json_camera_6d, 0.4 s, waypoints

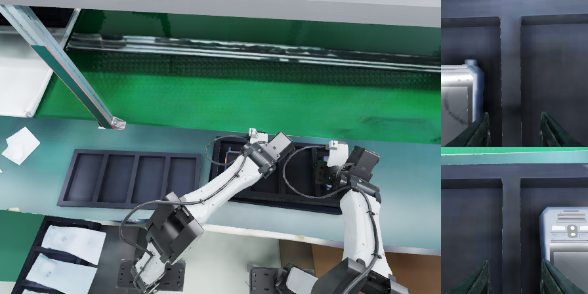R 340 68 769, 3 -17 99, 100 8 -2, 39. L 105 50 780, 0 1 100, 100 9 0, 39. Camera 837, 2 -42 -91
{"right": {"position": [0.340, 0.068, 0.769], "rotation": [0.075, -0.982, -0.171, 0.997, 0.078, -0.015], "gripper": 0.039}, "left": {"position": [0.105, 0.050, 0.780], "rotation": [0.094, -0.996, 0.012, 0.996, 0.094, 0.000], "gripper": 0.039}}

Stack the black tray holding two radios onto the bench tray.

{"right": {"position": [0.336, 0.094, 0.816], "rotation": [0.079, -0.984, -0.157, 0.997, 0.081, -0.009], "gripper": 0.038}, "left": {"position": [0.102, 0.074, 0.823], "rotation": [0.093, -0.996, 0.015, 0.996, 0.093, 0.003], "gripper": 0.038}}
